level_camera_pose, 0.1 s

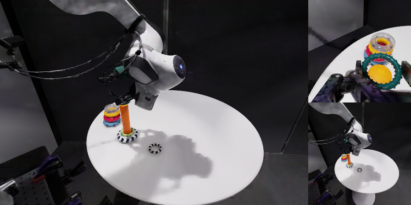R -143 327 624, -63 57 52, 64 1 77, 65. Camera 541, -1 48 88, 100 1 0
R464582406437557552564501577065

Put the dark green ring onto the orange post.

R464586406437558552564501577048
